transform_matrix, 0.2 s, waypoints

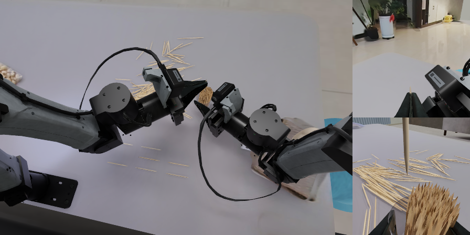R 294 16 39, 56 82 -14, 82 -57 0, 39. L 281 22 136, 60 -80 -1, -80 -60 0, 1. Camera 47 -9 550, 34 16 -93, 19 -98 -10
right matrix: 0.079 0.824 0.562 0.294 0.114 -0.567 0.816 0.016 0.990 -0.001 -0.139 0.039; gripper: 0.039
left matrix: 0.006 -0.802 0.597 0.281 -0.011 -0.597 -0.802 0.022 1.000 -0.002 -0.012 0.136; gripper: 0.001

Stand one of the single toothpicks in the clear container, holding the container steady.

right matrix: 0.091 0.822 0.562 0.294 0.130 -0.569 0.812 0.014 0.987 -0.001 -0.158 0.036; gripper: 0.031
left matrix: 0.009 -0.802 0.597 0.283 -0.013 -0.597 -0.802 0.021 1.000 -0.001 -0.016 0.135; gripper: 0.000
